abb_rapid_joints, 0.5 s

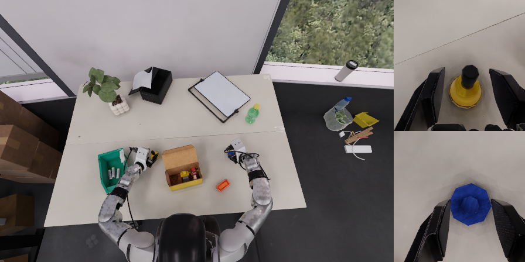R joints -73 -57 74 41 70 38 29, 395 -224 37, 46 26 -85, 46 -89 -2, 42. L joints -47 61 -49 19 -67 15 -10, 405 182 58, 75 -37 -55, -44 -90 2, 47. Camera 69 -32 1002, 43 -1 -90, -2 -100 0
T_ROB_R: MoveAbsJ [-73.2,-56.7,74.0,41.4,70.1,37.6,29.0], vmax, fine, tool0;
T_ROB_R: g_MoveTo 41.9;
T_ROB_L: MoveAbsJ [-47.1,60.7,-48.5,18.9,-67.1,14.8,-9.9], vmax, fine, tool0;
T_ROB_L: g_MoveTo 47.4;

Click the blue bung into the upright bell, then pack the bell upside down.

T_ROB_R: MoveAbsJ [-72.6,-55.5,74.5,43.1,69.3,36.2,29.5], vmax, fine, tool0;
T_ROB_R: g_MoveTo 0.0;
T_ROB_L: MoveAbsJ [-48.0,59.4,-49.1,21.1,-66.3,14.7,-11.0], vmax, fine, tool0;
T_ROB_L: g_MoveTo 0.0;
